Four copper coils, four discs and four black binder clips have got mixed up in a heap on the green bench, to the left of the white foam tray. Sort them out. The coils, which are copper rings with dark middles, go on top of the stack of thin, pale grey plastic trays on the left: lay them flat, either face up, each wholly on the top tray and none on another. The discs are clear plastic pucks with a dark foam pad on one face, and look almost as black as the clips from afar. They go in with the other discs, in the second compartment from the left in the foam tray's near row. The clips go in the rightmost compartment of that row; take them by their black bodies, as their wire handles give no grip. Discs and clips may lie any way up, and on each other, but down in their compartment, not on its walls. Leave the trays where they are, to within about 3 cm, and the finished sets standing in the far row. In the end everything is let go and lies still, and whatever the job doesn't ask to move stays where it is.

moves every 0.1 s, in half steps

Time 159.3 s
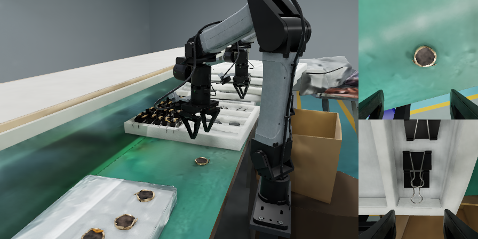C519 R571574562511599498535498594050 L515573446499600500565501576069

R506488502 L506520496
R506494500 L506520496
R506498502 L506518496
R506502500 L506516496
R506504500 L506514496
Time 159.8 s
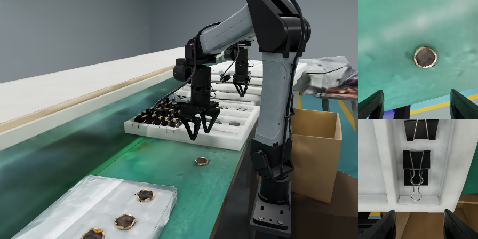C519 R571572562511599499535497594050 L515574446499600500565501576069

R508504500 L504514496
R508504500 L504510496
R506504500 L502506498
R504504500
R502506500
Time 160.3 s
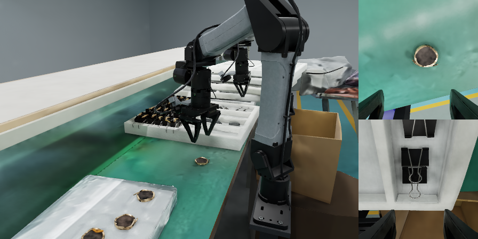C519 R572572562513599499535496594050 L515576445500600498565501576069

R502506500
R500506498
R500506498
R500506498
R500504498
R500504498
R500504498
R500504498
hold
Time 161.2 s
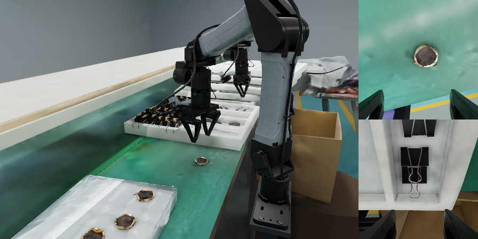C519 R572572562514599499534496594050 L515576445500600498565501576069

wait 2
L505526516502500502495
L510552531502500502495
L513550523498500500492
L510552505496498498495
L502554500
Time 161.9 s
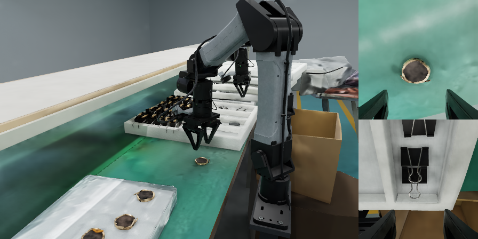C519 R572572562514599499535496594050 L516586450499600500565501576060

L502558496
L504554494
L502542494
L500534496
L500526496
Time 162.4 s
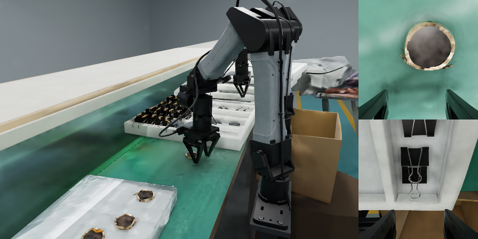C519 R572573562514599499535496594050 L517596450499600500565501576060

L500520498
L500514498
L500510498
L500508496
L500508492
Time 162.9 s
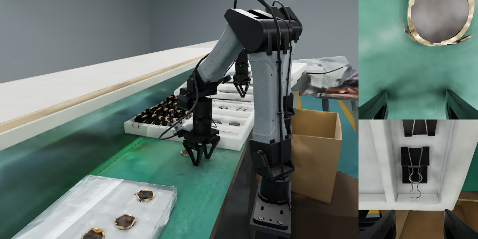C519 R572573562514599498535497594050 L517598450499600500565501576060

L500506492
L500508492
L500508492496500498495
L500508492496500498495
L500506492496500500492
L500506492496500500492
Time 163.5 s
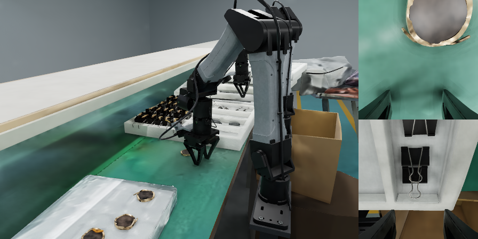C519 R572573562514599498535497594050 L517598450499600500565500576051

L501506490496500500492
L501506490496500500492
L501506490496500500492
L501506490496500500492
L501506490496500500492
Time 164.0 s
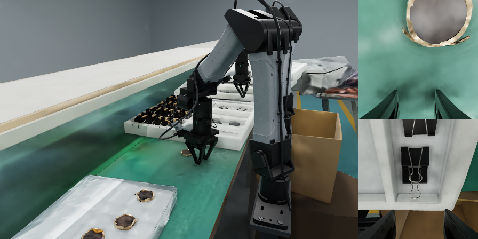C519 R572573562514599498535497594050 L517598450499600501565500576038

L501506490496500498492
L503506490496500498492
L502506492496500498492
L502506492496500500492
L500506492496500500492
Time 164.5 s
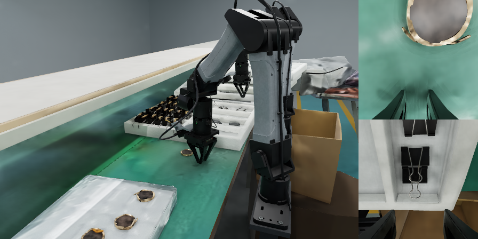C519 R572573562514599498535497594050 L517598450499600500565500576022

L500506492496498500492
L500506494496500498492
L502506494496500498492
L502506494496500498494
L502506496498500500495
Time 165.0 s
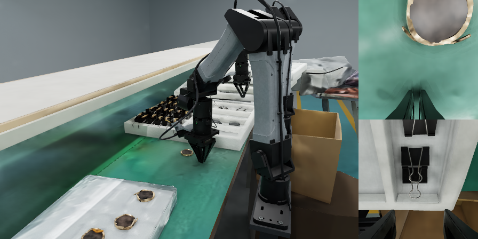C519 R572573562514599498535497594050 L517598450499600500565500576009

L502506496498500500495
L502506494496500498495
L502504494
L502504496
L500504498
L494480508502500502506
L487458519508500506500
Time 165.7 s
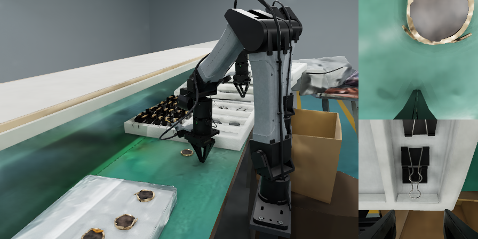C519 R572573562514599498535497594050 L517598449500600499565501576000

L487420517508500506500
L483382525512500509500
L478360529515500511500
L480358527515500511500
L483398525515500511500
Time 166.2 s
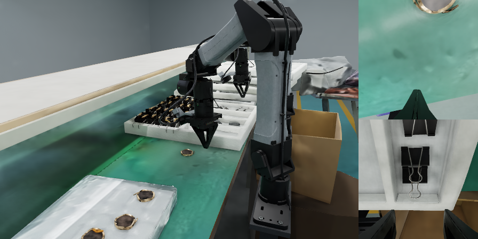C519 R572573562514599498535497594050 L519583446505600492565503576000

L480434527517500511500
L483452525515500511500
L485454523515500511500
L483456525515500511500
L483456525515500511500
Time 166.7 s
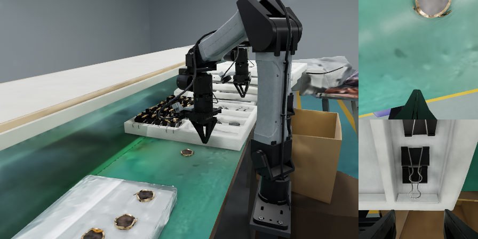C519 R572573562514599498535497594050 L518579448503600494565502576000

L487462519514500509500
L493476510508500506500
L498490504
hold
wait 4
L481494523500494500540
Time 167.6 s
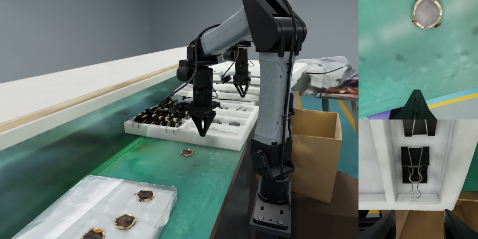C519 R572573562514599498535497594050 L517575450500600499565501576010

L463490546500486500540
L457494554500484500523
L463506546496484498530
L468508536494486496528
L468506534494486496512
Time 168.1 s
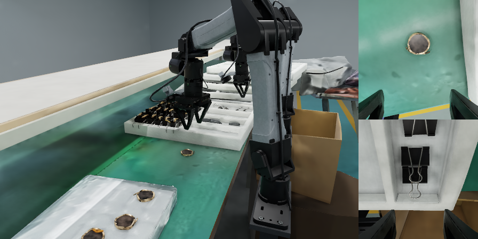C519 R572573562514599498535497594050 L510571460498600501560500580069

L472510527494488498500
L475512521496488498500
L481514511496490498500
L488522503496494496500
L492530498494494496500
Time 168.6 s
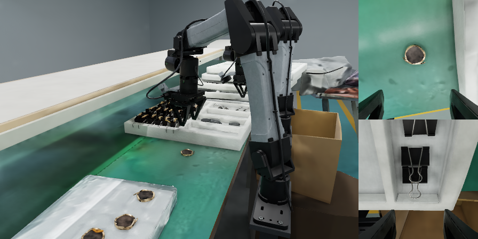C519 R572573562514599498535497594050 L506570465498600502556500583069

L494536496494496496500
L496540494494496496500
L496542494494496496500
L501544488492496494500
L503544484490496493500
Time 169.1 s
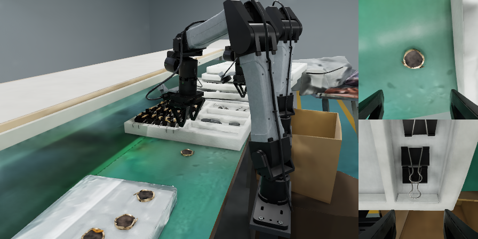C519 R572573562514599498535497594050 L505571466497600503556499583069

L503540484490498493500
L503538484490498493500
L503536486490498493500
L501536486490498493500
L501530488492498494500
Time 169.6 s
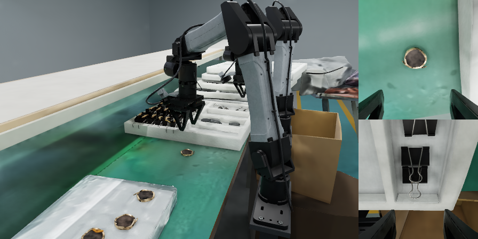C519 R572573562514599498535497594050 L506575465499600500555501583069

L500516492
L500506498
hold
hold
L500530502500500500495
L498560502502500500495
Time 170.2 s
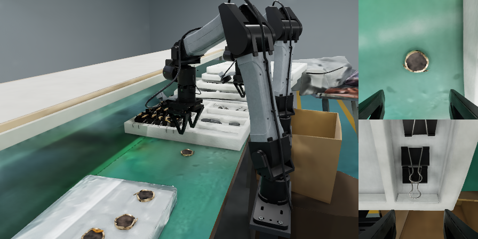C519 R572573562514599498535497594050 L505578465499600500555500584066

L500574498498500498492
L502574494496500498493
L502568496
L502556496
L504544494
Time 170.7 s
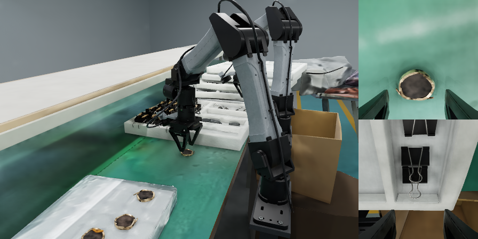C519 R572573562514599498535497594050 L505593465499600500555501584059

L502532496
L502526498
L500520498
L502516498
L502508498
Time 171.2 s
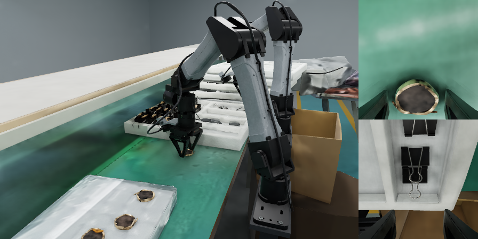C519 R572573562514599498535497594050 L505598465499600500555501584059

L502508496
L502508496
L502508496
L502508496498500498495
L502508496498500498495
L502506494496500498492
L502508494496500498492
L502506494496500498492
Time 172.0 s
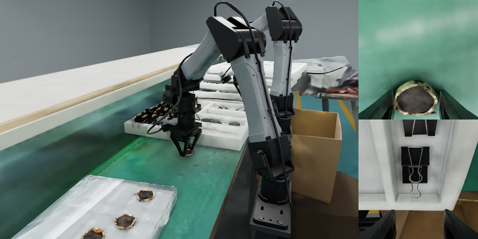C519 R572573562514599498535497594050 L505598465500600500555500584047

L502506494496500498492
L502506494498500498492
L502506496498500500492
L504506494496500498492
L504506494496500498495
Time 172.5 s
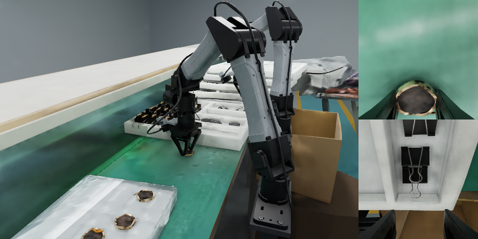C519 R572573562514599498535497594050 L505598465500600500555500584041

L502506494498500500495
L496482506502500502506
L491456514506500504500
L489418513506500504500
L487380517508500506500
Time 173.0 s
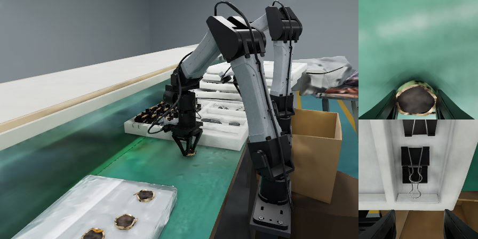C519 R572573562514599498535497594050 L507595462503600494555503584041

L485362523512500509500
L487356519513500511500
L487390521515500511500
L485424523515500513500
L487446521513500511500
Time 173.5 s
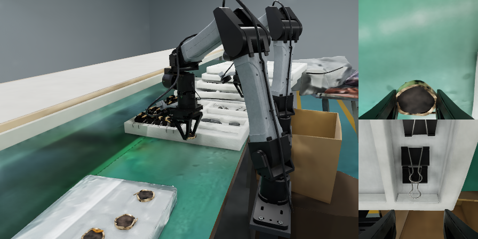C519 R572573562514599498535497594050 L507582462504600493555503584041

L489450517514500509500
L487450519513500511500
L487450521513500511500
L489456517514500509500
L493470512510500507500
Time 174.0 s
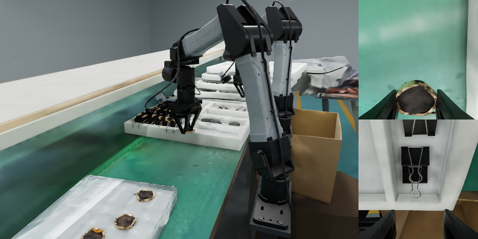C519 R572573562514599498535497594050 L505577464500600498555501584041

L500486504
hold
hold
hold
L489504473498494498500
L479508445498488498500
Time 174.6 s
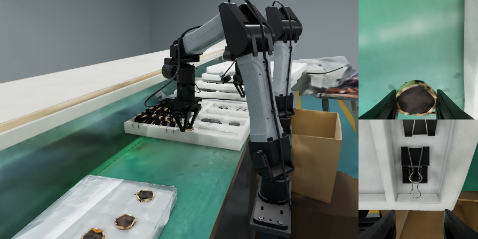C519 R572573562514599498535497594050 L504575463500600499553501585041

L472512420498482498500
L482516427496486496500
L484520429496488496500
L482524425496488496500
L479524413496486496500
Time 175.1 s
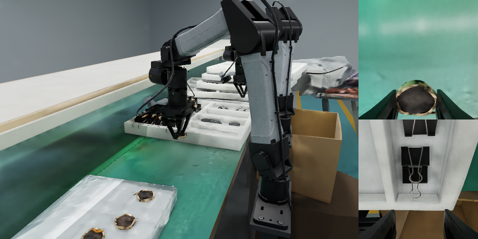C519 R572573562514599498535497594050 L498576448500600499539501592041

L486518435496492496500
L485516437496492496500
L482516431498490496500
L477518415498486496500
L475516412498486496500
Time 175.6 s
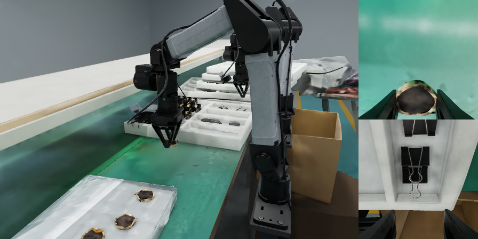C519 R572573562514599498535497594050 L492576434501600498527501596041

L477516415498486496500
L477518417498488496500
L472516420498488496500
L466516424500488498500
L460514426500488498500
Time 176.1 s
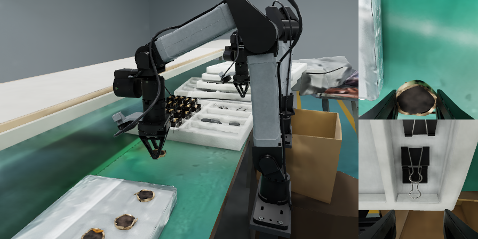C519 R572573562514599498535497594050 L485577418501600499513501599041

L471514448
L469516448500494496500
L469520440500492494500
L464522426500488494500
L477522449500494494500
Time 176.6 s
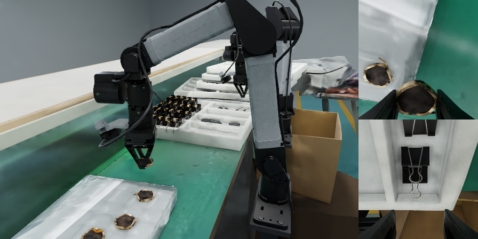C519 R572573562514599498535497594050 L478576403500600499499501600041

L477522449500494494500
L473522442500492494500
L466522424500486494500
L477522447500492494500
L477530449500494494500
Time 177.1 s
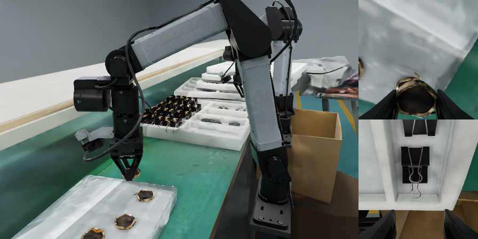C519 R572573562514599498535497594050 L472577391499600499489501599041

L475538445500492494500
L472544432502488492500
L489568447503492488500
L504586468503500488500
L517578487503504486500
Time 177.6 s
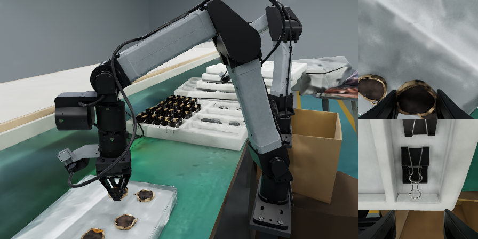C519 R572573562514599498535497594050 L467583381499600499481501598041

L528574498503506484500
L524570499503504486500
L522560499503504486500
L526552499503504486500
L512526503502504492514
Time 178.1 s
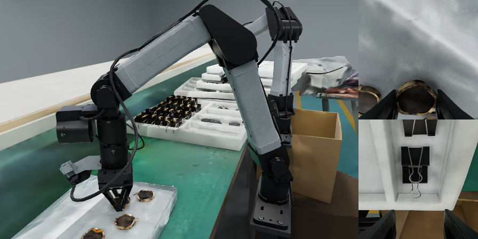C519 R572573562514599498535497594050 L468588381500600499481501598044

L500506504502506498509
L500472504502506498500
L498438504
L492402502500506502525
L488380501500506506525
